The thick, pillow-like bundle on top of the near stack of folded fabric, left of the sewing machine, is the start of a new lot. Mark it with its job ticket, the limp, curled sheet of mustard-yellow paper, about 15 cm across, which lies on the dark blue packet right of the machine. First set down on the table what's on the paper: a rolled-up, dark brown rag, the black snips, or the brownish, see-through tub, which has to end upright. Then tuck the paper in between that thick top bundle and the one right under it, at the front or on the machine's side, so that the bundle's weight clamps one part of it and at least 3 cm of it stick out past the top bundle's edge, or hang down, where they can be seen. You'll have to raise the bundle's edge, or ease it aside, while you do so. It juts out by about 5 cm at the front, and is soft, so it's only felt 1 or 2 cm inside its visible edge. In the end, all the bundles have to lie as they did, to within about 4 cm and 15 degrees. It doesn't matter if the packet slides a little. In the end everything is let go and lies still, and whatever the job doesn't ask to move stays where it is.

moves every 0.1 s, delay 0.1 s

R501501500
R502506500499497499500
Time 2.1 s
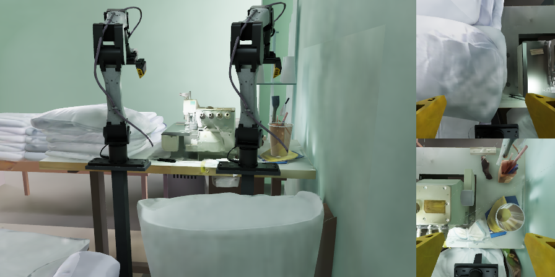C512 R551514598505588547600500490094 L418515614505589546599499490094

R505512501497493498500
R508520501495489496500
R511526501494485495500
R512531501493481495500
R513535499493477495500
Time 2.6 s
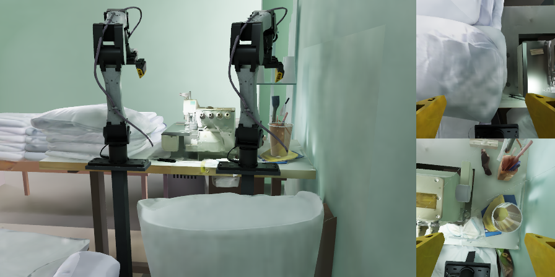C512 R554520598504591542600495500094 L418515614505589546599499490094

R512538498493474495500
R511540495493471495500
R510541493493470496500
R510541491494469497500
R508539491496470498500
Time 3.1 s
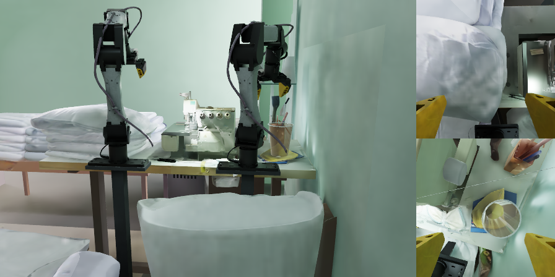C512 R560536596499595533595491529094 L418515614505589546599499490094

R506537490497471499500
R503534490498472500500
R502530490499475501500
R501525491500478501500
R499519493501482501500
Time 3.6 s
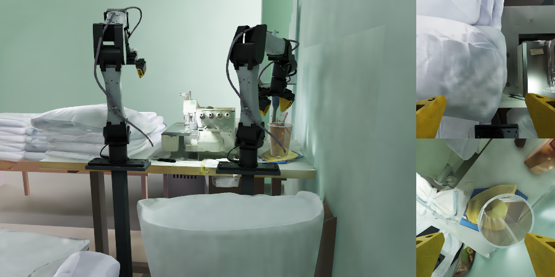C512 R564550592491596525582492557094 L418515614505589546599499490094

R498513496501487501500
R498508498501492502500
R498505500501496502500
R498504500501498502500
R498504500
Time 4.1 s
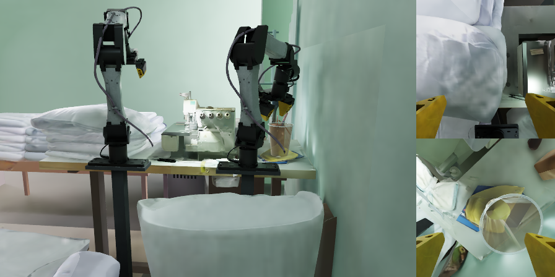C512 R564554590488596524574492567094 L418515614505589546599499490094

R498503500
R498503500
R499502500
R499502500
hold
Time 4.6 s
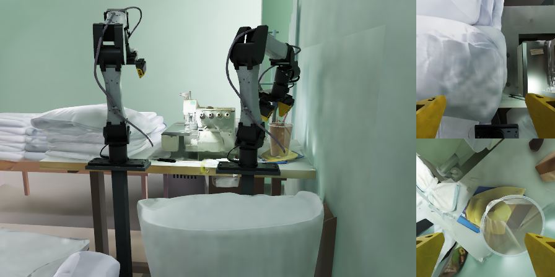C512 R563554590487596525573492568094 L418515614505589546599499490094

hold
hold
hold
R501509500500500500460
R501517500500500500460
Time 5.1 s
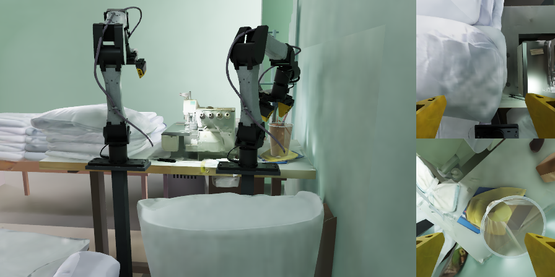C512 R563555591487596525573492568084 L418515614505589546599499490094

R500514498499500501460
R499513498499500501475
R500512499500500500487
R499514499
R499509498
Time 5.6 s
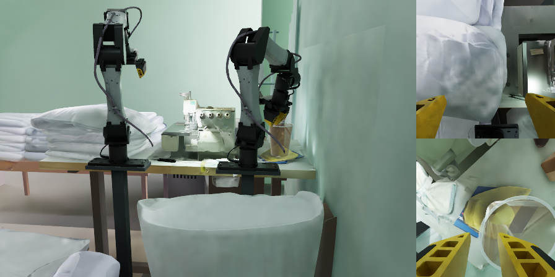C512 R564561590486596525573493568030 L418515614505589546599499490094

R500507499
R500507500
R500508500
R499509499
R500508499
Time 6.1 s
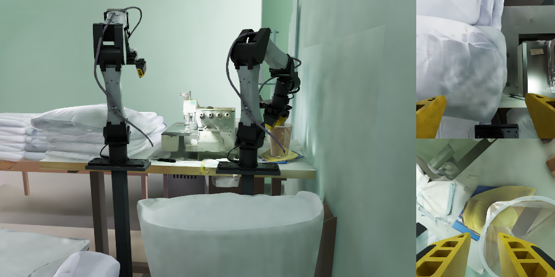C512 R564565590486596525573493568030 L418515614505589546599499490094

R500507499
R500504499
hold
hold
hold
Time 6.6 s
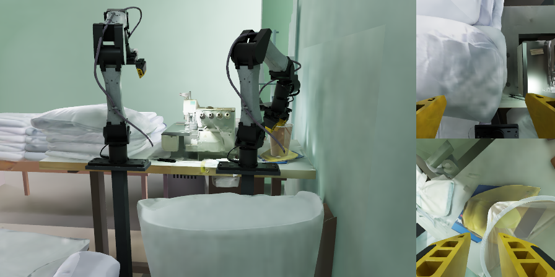C512 R563567590486596525573493568030 L418515614505589546599499490094

hold
R500499500500500499495
R500500500500500499495
R500500500500500500492
R500499500500500500492
R500499500500500500492
R500499500500500500492
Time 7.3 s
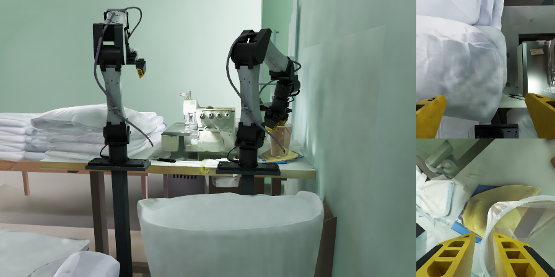C512 R563567590486596525573493568018 L418515614505589546599499490094

R500499500500500500493
R500499500500500500494
R500499500500500500495
R500499500500500500495
R500499500500500500495
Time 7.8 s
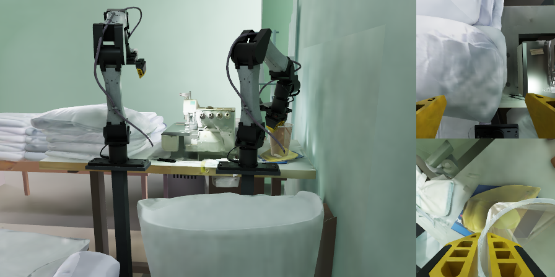C512 R563567590486596525573493568005 L418515614505589546599499490094

hold
hold
R500484504500499499506 L490501501504495497500
R499470507 L481502503507489493500
R502469510502498498500 L482500501507490493500
R500469523504496497500 L483496496510489491500
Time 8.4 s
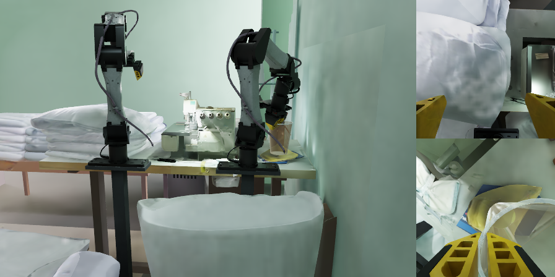C512 R563563590485596523573495568005 L414518616504588547600497496094

R494471529502493498500 L481495496513487489500
R494477527502494498500 L486495495511489491500
R493486531501494499500 L486497495511489490500
R490492535500493500500 L483498495512487489500
R492495532500494499500 L485497494510489490500
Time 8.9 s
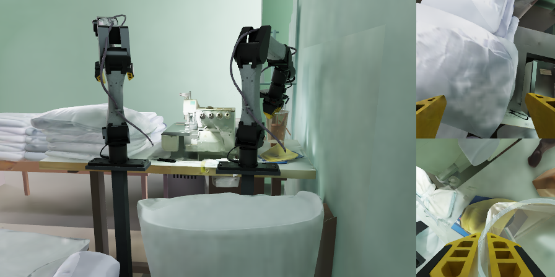C512 R561555599484596524566493575005 L404519615503581558598487512094

R491498533500493499500 L486497492511489490500
R490500536501492499500 L482498492513488489500
R492500531501494499500 L486498492511490491500
R492507527500494499500 L486499491512489490500
R493511529501494499500 L482500490514487490500
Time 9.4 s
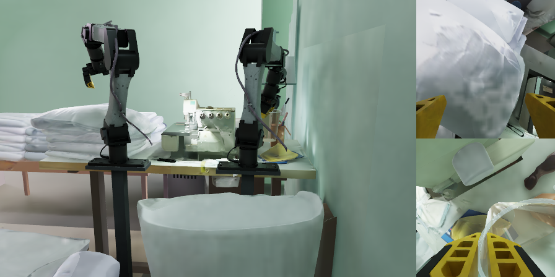C512 R556556611480596520557495582005 L394522613499574567593475528094

R494517529502495499500 L475503484515484488500
R495521524502496499500 L475503482516484487500
R497523517501497499500 L476505481517485487500
R496527510 L478505481518486487500
R495525503 L481505480519487487500
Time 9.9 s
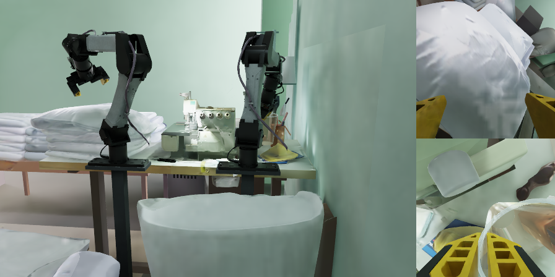C512 R556563620481596522553491584005 L380526605489562578579458545094

R494519499497498500500 L482505480519487487500
R495512500 L483505479519488487500
R496510500 L484506479520489486500
R496509500 L486507480520490486500
R496508500 L489507481521491485500
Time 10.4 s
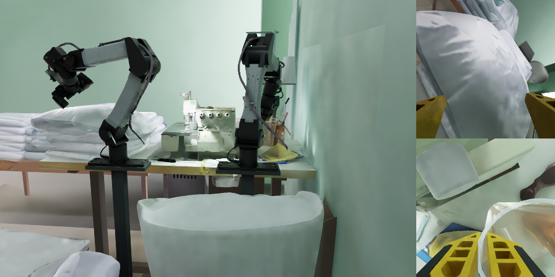C512 R555568620480596521553492585005 L367533595477547585560438551094

R496507500 L493507483521492483500
R496507500 L495508485521492482500
R496507500 L498510487521494480500
R497506500 L500512488520495477500
R499504499 L503514491520496475500
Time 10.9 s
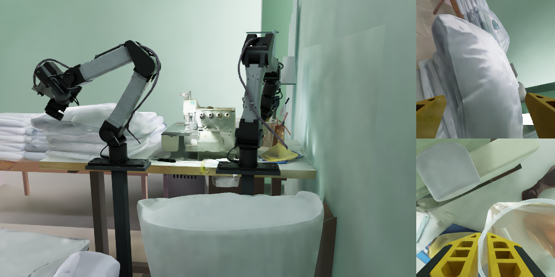C512 R554569620480596520552493585005 L360539586469531590540418542094

R500502500 L505514493519497476500
L509517495519498474500
L511520495518499473500
L512523498516500474500
L512522500513501478500
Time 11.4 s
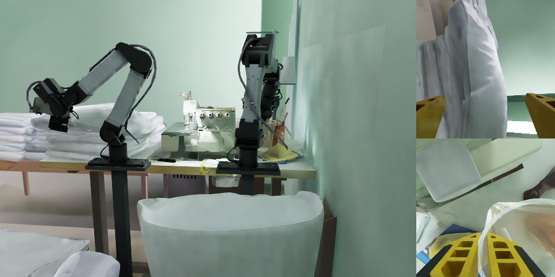C512 R554569620480596520552493585005 L360547583468519593515404525094

L511519501511501481500
L509512500508501486500
L506509500506501489500
L505508501504501494500
L504508501503501496500
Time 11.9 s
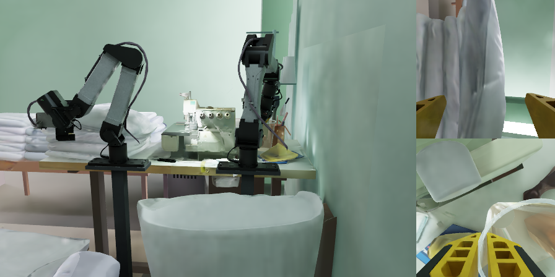C512 R554569620480596520551493585005 L363555583471515594498401515094

L505508501503501495500
L504507501502501496500
L504507501502501497500
L504507502502502498500
L504505502502502498500
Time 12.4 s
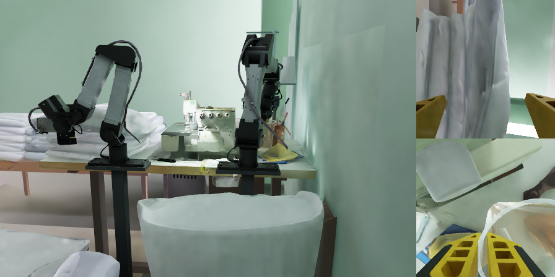C512 R554569620480596520551493585005 L363558583470515594495401514094

L504502501502502498500
L503499501
L503498501
L504498501
L504498501
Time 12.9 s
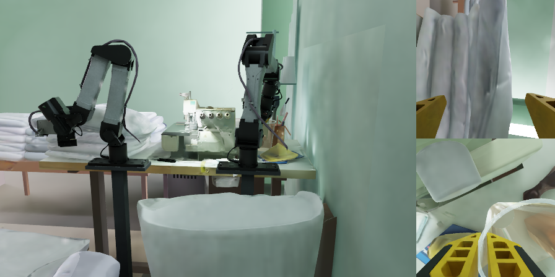C512 R554569620480596520551493585005 L363560583471515594494401513094

L503498501
L502498501
hold
hold
hold
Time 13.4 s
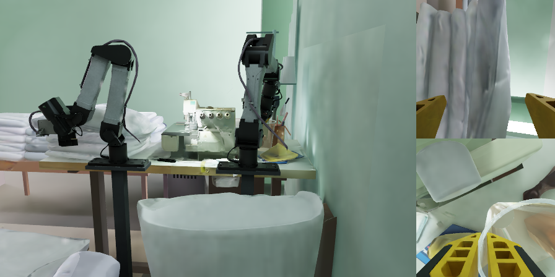C512 R554569620480596520551493585005 L364559583472513595493401512094

hold
R500500499500500500540
R500500499500500500540
R500498500501500501526
R500495502502500501506
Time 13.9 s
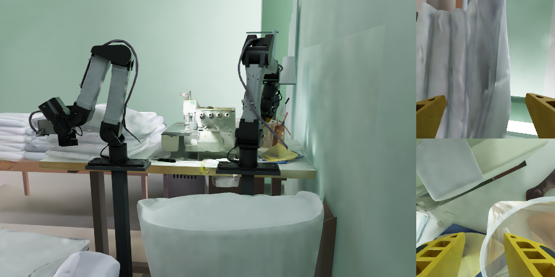C512 R554571620481596519552494585045 L364559584473513595493401512094

R500495502
R500495502
R500495502
R500495502
R500481497501504501500
R502468492500508501500
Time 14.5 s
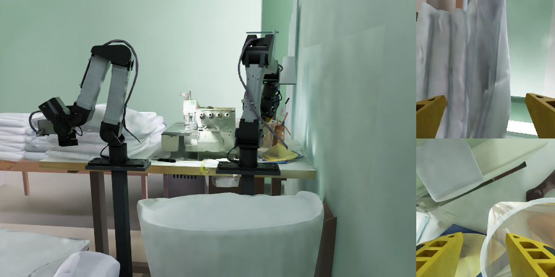C512 R554571620480596518552494586049 L364559584473513595493401512094

R503456492501511500500
R507455493504518498500
R509463487503524498500
R508476479500528499500
R508488474498530500500
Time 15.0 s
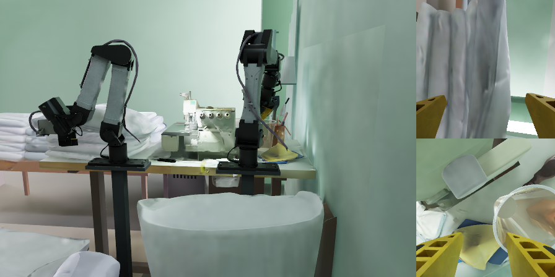C512 R553559615481596522564495577049 L364559584473513595493401512094

R506499471496531500500
R505503471495532501500
R506505474497532500500
R506506475498533500500
R506508476498533500500
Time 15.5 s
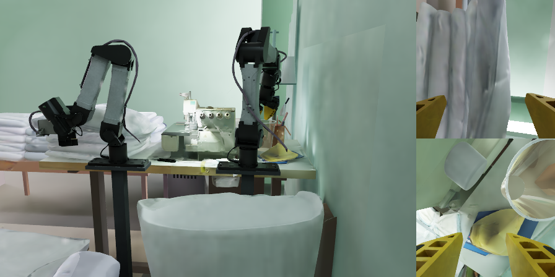C512 R553559605487596523586499551049 L364559584473513595493401512094

R505510477498533500500
R505513479499533499500
R504516480499533499500
R503521482500533499500
R502525485500533500500
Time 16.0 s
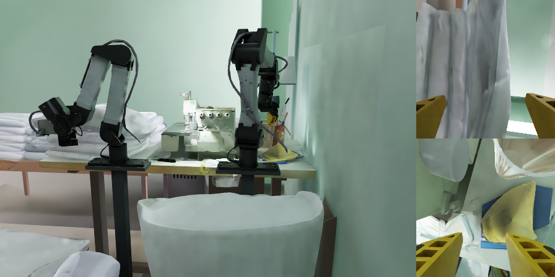C512 R553564597495596527599500516049 L364559584473513595493401512094

R501532488500532500500
R500538491500531499500
R500529492499524499500
R502529494499519499500 L503500512
R505530499500515498500 L505500522
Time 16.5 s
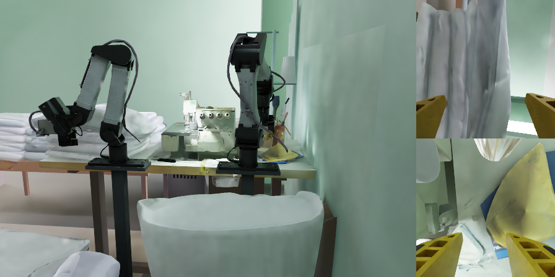C512 R552577594503595530599502484049 L364559584472513595496401512094

R503530497498512499500 L505504523500499494500
R502529493496509499500 L503509518500497489500
R503524496498507498500 L500509515500496490500
R503522497498505498500 L500508513499496492500
R502519496497504499500 L500509511499496493500
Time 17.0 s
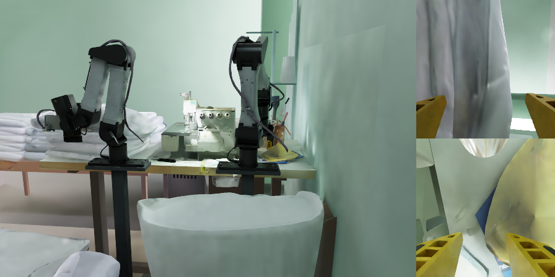C512 R553587596506595532597502474049 L367557592474512596499401512094

R502515496497503498500 L499507508499497495500
R502511496497503498500 L499506507499497495500
R502509495497503498500 L499507507499498495500
R502508495498502498500 L500506508499498496500
R502507495498502498500 L500506508499498496500
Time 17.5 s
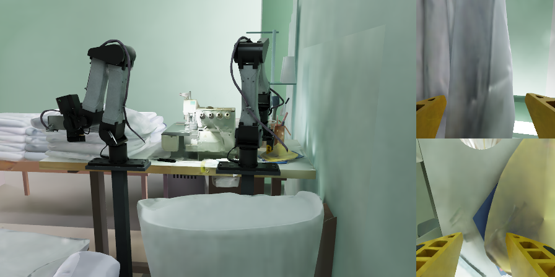C512 R553591596506595531596502472049 L368558596473513595497401512094

R502507495498502498500 L501507507499498496500
R502506496498502498500 L499507504499498496500
R502505496498502498500 L498507502499498496500
R502505495498502498500 L498507501499499496500
R502504496498502498500 L499506501499499497500
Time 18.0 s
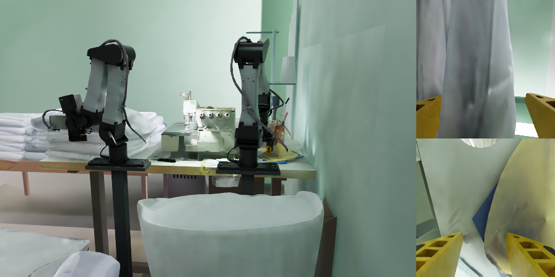C512 R553592596507595531596502472049 L368558598472513595496401512094

R502504496498502498500 L500506501
R502502498 L500506501
R501501499 L500505500
L500503500
hold
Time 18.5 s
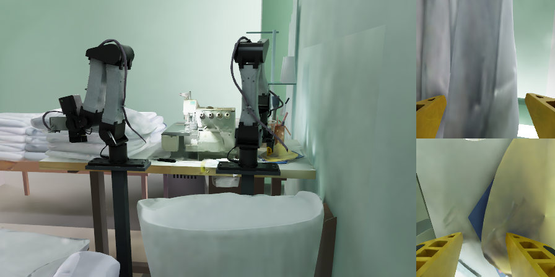C512 R553593595509595529596500470049 L368559598472514595494401513094

hold
hold
R500500500500499500495 L500501500500500500495
R500500500500499500495 L500500500500500500495
R500500500500499500490 L500500500500500500490
R500500500500499500490 L500499500500500500490
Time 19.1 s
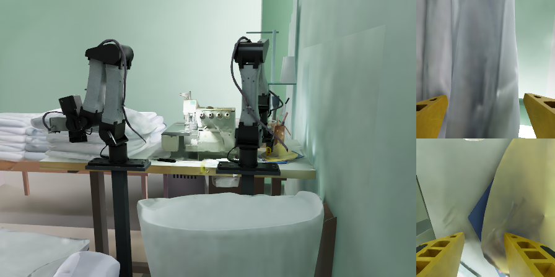C512 R554593595509595529595500470043 L368560598472515595493401513088

R500500500500499500490 L500499500500500500490
R500500500500499500490 L500499500500500500490
R500500500500500500490 L500499500500500500490
R500500500500500500490 L500499500500500500490
R500500500500500500490 L500498500501500501490
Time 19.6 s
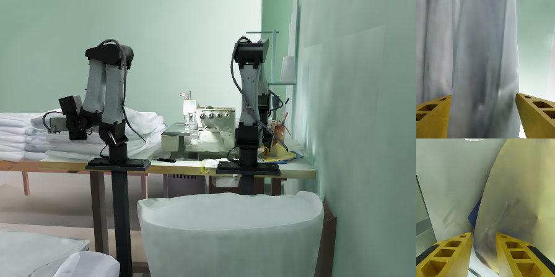C512 R554593595509595529595500470022 L368560598472515595493401513069

R500500500500500500490 L500498500501500501490
R500500500500500500491 L500499500500501500490
R500500500500500500493 L501501500500501499490
R500500500500500500495 L501500501500501500490
R500500500500500500495 L500500501500501500490
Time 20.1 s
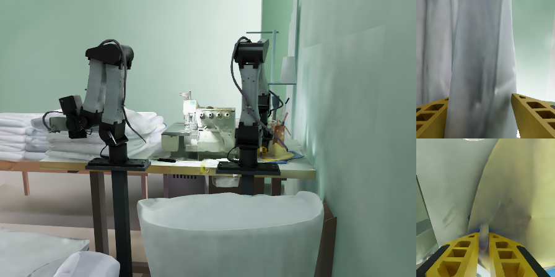C512 R554593595509595529595500470009 L368559598471514595494401513060

R500500500500500500495 L501501500500501499490
R500500500500500500495 L501502500500501498490
R500500500500500500505 L502503500500501498495
L502503500500501498495
L502504500500501498495
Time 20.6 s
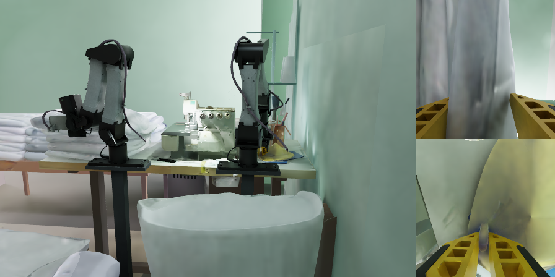C512 R554593595509595529595500470009 L367558598471513595496401513057

L502504500500501498505
L502504500
L502503500
L502503500
L502502500
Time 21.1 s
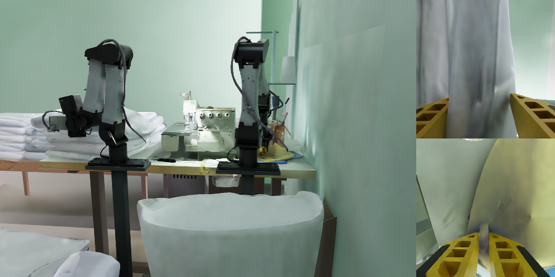C512 R554593595509595529595500470009 L367559598471513595496401512057

L502502500
L502501500
L502501500
L502501500
L502501500
L502501500
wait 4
R500487499
R500474498
R502454500499506501500
R507436510501512500500
R510429515502518499500
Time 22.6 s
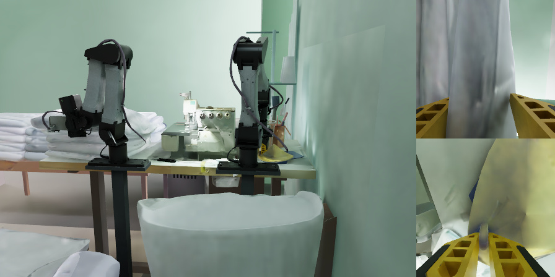C512 R552587589506598519595500469009 L367559598472513595495401512057

R510431513501523499500
R508438510500525500500
R507442509500526501500
R506461508502520500500
R505478509503513499500
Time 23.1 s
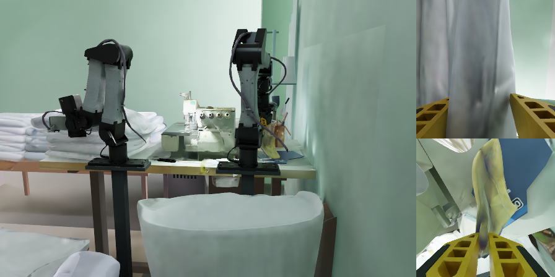C512 R554563590507599511584500445009 L367559598472513595495401512057

R503490505502508499500
R503491504501505499500
R503490504502503499500
R503490505502503498500
R503492504502502498500
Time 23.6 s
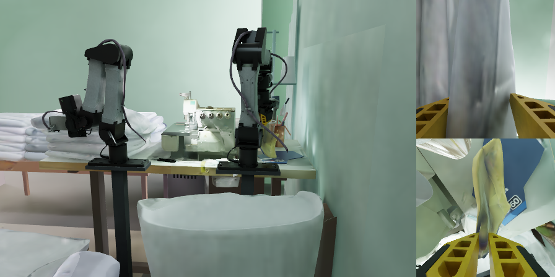C512 R554562591508599511581500441009 L367559598472513595495401512057

R502495502
R501497501
hold
hold
hold
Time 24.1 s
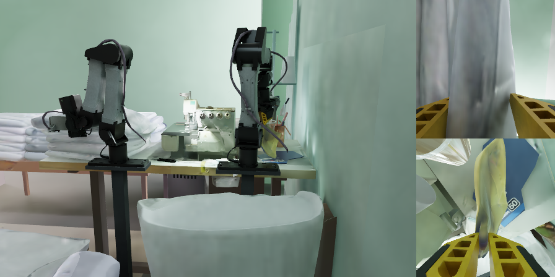C512 R555560592509599512580500440009 L368559598472513595495401512057

hold
hold
R495488493500504502500
R490475485500509505500
R487465483502513506500
R490473492505511504500
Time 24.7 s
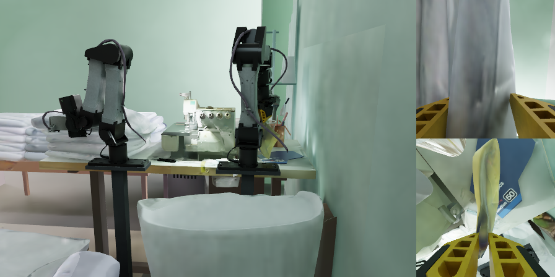C512 R552554586507600507576499435009 L368559598472513595495401512057

R484480490505511506500
R475484483502511509500
R469481477502513510500
R477484487504510508500
R474490488504509509500
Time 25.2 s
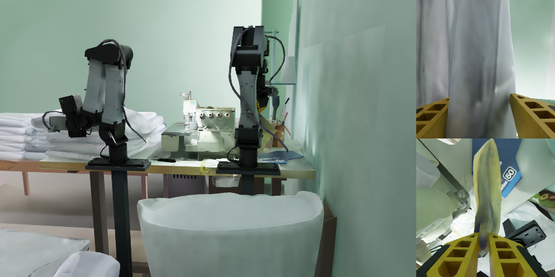C512 R545546579501600509567505426009 L368559598472513595495401512057

R468495485502508510500
R461496479501508512500
R470499483500507510500
R468504483498506511500 L499497501498500500500
R463508482497505512500 L499494501497500500500
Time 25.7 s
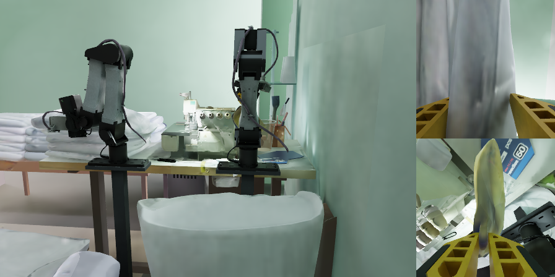C512 R534542574494599514563514423009 L368559598472513595495401513057

R457508478497504514500 L499492501496499501500
R469507482496505511500 L499494502
R468507483496505511500 L498490503496499501500
R463507484495504512500 L497485505494499501500
R460506483496503512500 L497482505493499502500
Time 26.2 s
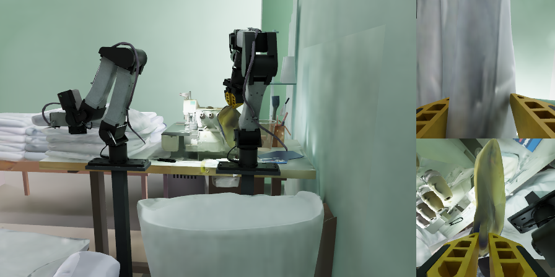C512 R521541568483598514561521424009 L368555598473518595495402517057

R459504486497504513500 L496480506491498503500
R457503487496504513500 L495477507490498504500
R460503488496504512500 L494478507489497505500
R460503488495504512500 L492478507489496506500
R460502489495504512500 L490477507489495507500
